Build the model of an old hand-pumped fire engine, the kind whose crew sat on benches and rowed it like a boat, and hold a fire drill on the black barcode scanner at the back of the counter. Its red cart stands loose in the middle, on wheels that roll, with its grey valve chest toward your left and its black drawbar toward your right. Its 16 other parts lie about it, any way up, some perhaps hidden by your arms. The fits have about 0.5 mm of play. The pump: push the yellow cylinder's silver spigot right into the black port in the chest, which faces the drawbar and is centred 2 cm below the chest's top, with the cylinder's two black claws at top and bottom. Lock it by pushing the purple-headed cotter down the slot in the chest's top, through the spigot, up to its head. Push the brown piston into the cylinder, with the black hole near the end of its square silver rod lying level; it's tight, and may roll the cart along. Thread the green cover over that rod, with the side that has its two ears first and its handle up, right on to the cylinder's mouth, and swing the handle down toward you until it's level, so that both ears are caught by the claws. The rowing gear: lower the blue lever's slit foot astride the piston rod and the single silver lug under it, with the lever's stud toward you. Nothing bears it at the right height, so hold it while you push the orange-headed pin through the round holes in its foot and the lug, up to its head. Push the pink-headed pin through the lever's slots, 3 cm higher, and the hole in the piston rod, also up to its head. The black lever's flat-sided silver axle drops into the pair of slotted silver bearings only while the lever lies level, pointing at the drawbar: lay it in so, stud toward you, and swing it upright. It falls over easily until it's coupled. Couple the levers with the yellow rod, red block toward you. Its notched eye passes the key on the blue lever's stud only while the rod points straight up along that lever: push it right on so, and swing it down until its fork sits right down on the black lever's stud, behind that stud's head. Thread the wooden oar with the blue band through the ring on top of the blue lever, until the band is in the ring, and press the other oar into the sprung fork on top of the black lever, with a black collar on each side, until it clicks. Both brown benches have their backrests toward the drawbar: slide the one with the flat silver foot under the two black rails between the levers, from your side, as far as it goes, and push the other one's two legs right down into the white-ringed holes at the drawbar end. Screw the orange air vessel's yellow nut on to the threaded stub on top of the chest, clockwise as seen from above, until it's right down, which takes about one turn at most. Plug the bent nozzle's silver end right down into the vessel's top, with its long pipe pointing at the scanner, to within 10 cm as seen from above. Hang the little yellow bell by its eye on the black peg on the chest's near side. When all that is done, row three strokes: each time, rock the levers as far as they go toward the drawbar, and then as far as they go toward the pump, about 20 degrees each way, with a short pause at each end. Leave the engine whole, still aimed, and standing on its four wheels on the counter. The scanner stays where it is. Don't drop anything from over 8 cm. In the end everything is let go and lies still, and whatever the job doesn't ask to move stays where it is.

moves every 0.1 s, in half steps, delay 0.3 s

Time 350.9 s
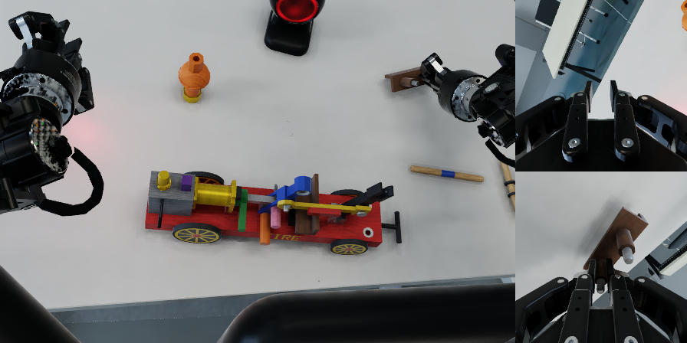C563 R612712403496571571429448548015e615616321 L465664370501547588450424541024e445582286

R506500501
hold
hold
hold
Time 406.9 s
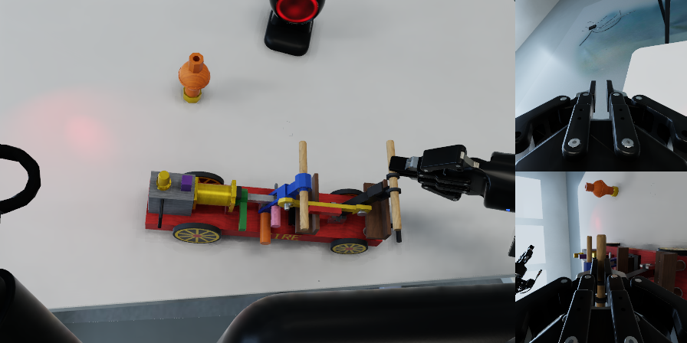C563 R575678339412539528540591500010e662606291 L416648338442542570420455461015e455562277

R502502496
R502504498
R500508500
R500510500e505520488
R496510498e507524485
R500514496
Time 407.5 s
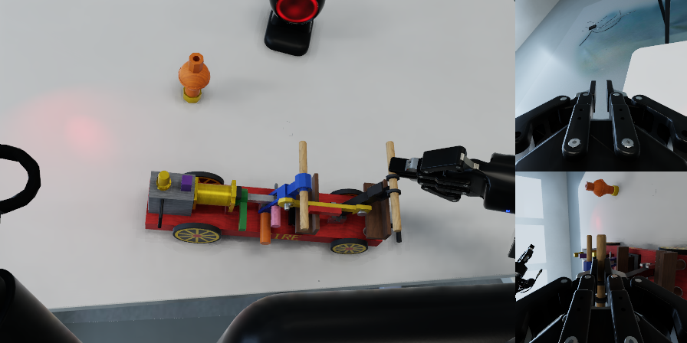C563 R575678339412539528540592500010e662607291 L416648338442542570420455461015e455562277

R500516496
R496510500
R494508499
R494510499e503522490
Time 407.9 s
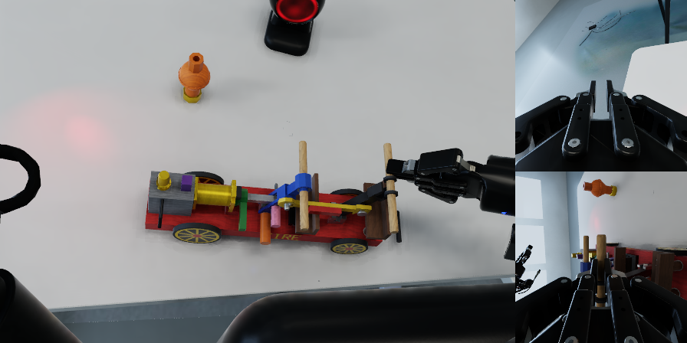C563 R575680339412539528540591500010e663610289 L416648338442542570420455461015e455562277

R494514499e503526488
R498518496
R498516496
R496510498
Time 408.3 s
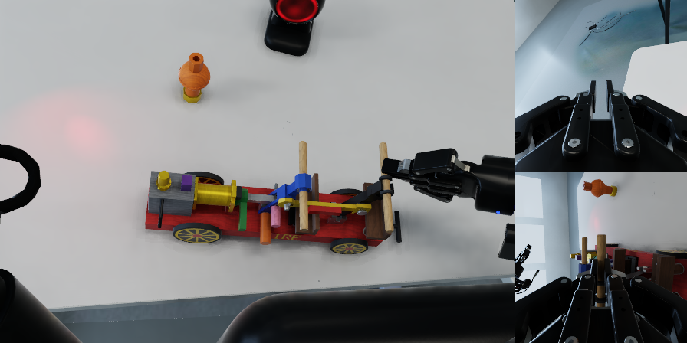C563 R574681340412538528540592501010e662613289 L416648338442542570420455461015e455562277

R496508498
R496508500e501516490
R498504500e503514490
R500506496
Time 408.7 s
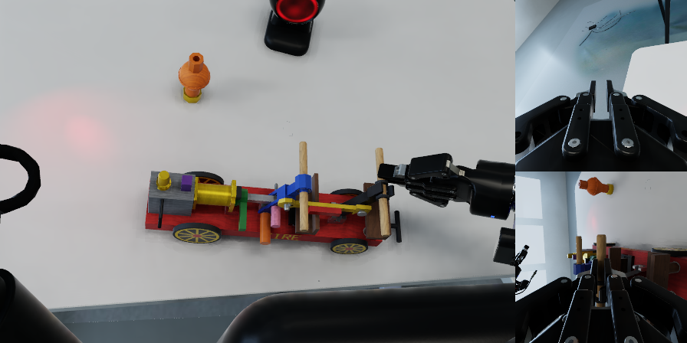C563 R573684339412539528540592500010e662615289 L416648338442542570420455461015e455562277

R500504496
hold
hold
R500502498498500500514
